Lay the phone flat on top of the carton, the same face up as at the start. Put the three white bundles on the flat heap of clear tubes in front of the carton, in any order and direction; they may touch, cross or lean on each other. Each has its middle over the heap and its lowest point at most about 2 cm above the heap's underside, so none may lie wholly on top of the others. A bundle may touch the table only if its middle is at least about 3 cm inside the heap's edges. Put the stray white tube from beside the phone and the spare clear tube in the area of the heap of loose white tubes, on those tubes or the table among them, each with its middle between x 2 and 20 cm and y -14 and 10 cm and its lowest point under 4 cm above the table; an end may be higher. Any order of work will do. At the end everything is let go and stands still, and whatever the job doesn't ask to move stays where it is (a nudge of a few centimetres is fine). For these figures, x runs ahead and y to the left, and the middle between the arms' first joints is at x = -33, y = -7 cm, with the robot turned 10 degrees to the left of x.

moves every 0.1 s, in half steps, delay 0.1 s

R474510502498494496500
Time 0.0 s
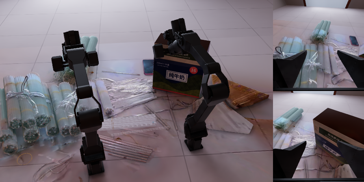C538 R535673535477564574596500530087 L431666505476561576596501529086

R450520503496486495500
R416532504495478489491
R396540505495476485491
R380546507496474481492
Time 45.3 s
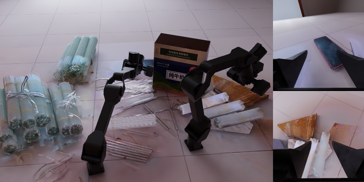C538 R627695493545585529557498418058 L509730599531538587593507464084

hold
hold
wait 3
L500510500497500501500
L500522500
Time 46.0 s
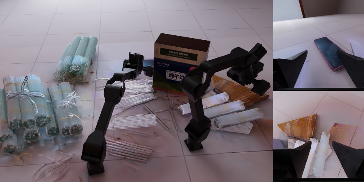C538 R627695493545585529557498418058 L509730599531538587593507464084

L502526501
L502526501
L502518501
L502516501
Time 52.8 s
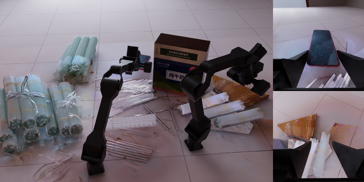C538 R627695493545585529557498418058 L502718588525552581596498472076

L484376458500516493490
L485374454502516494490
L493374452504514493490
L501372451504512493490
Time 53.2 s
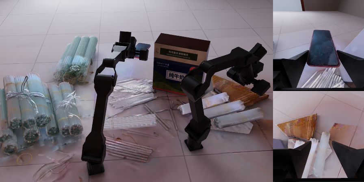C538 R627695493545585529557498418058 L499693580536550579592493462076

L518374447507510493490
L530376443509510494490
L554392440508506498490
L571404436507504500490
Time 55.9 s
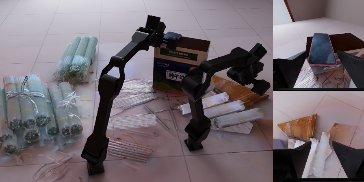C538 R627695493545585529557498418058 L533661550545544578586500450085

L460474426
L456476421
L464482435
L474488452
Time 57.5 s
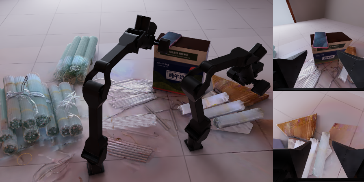C538 R627695493545585529557498418058 L523655532545544578587500450085

hold
hold
hold
hold
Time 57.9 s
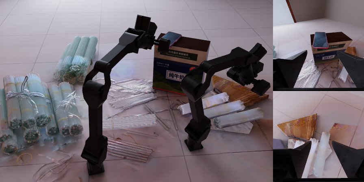C538 R627695493545585529557498418058 L523655532545544578587500450085

done
